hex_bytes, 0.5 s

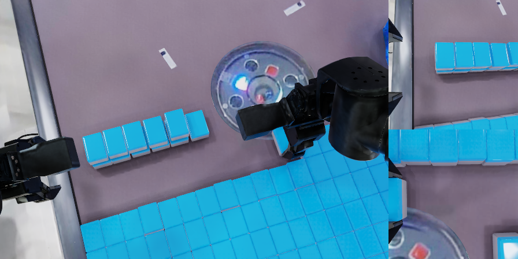R 177 897 294, -12 99 -3, -27 0 96, 51. L -255 815 213, 22 93 30, 25 24 -94, 66. Camera 925, 0 94 33, 100 0 0

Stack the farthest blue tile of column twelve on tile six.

B1B97F7A97FE8027F9A50800800800800800800612
